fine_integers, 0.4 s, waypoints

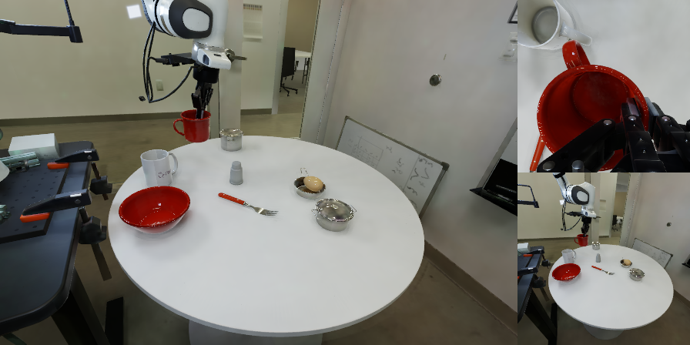R 505 195 189, -17 8 -98, 58 81 -4, 9. Camera 327 -602 440, 39 78 -49, 90 -42 5
50536,19473,18891,-9036,-28099,-319,925

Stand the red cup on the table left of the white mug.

55250,24798,16051,-9186,-28231,233,1
